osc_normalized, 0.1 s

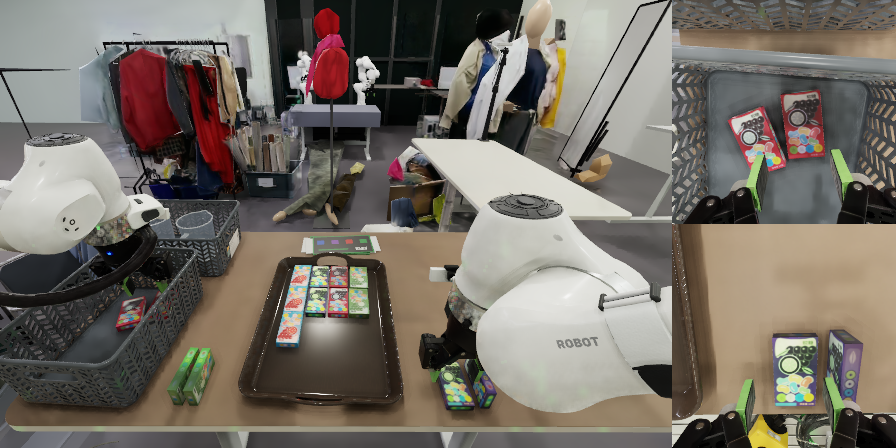R 300 -204 44, 8 1 -100, 1 -100 -1, 64. L 470 414 80, 17 3 -98, 14 -99 -1, 57. Camera -17 0 532, 86 0 -51, 1 -100 0

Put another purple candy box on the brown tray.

[-0.002, 0.002, -0.033, 0.000, 0.000, 0.000, -0.51, 0.000, 0.000, 0.000, 0.000, 0.000, 0.000, -0.37]
